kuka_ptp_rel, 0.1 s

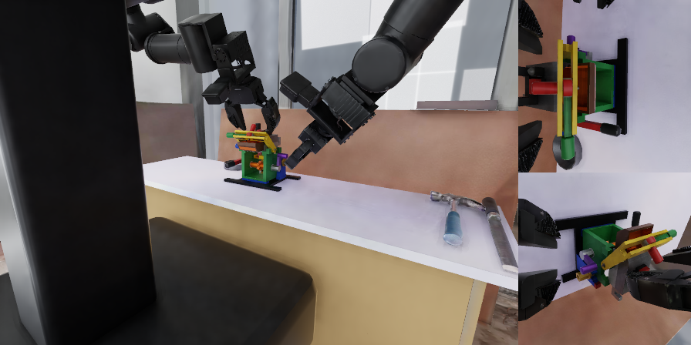R joints -14 -63 81 -98 1 -9 -15, 255 -148 94, 50 65 -57, 85 -24 47, 29. L joints -37 25 -98 -111 -91 10 -88, 278 -10 149, 50 3 -87, -5 100 0, 82. Camera -368 -459 231, 80 55 -25, 57 -82 0

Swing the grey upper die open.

R: GRIP(29.6)
L: PTP_REL {A1 0.00, A2 -0.09, A3 0.02, A4 0.46, A5 0.08, A6 -0.01, A7 0.40}
L: GRIP(81.8)
